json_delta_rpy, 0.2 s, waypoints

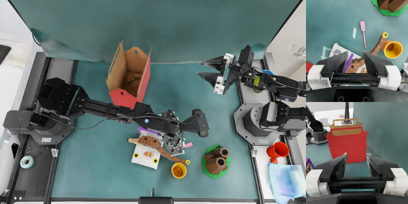R 123 -180 273, 37 91 -17, 93 -38 0, 42. L -97 -80 149, 11 -25 -96, -98 -19 -6, 34. Camera -304 -1 906, 42 1 -91, 0 -100 -1

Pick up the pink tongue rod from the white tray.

{"right": {"position": {"x": -0.1, "y": -0.1, "z": 0.5}, "rotation": {"roll": 0.0, "pitch": 0.3, "yaw": -0.1}, "grip": 0.64}, "left": {"position": {"x": -9.9, "y": -20.0, "z": -20.0}, "rotation": {"roll": -2.0, "pitch": 0.4, "yaw": 0.4}, "grip": 0.40}}
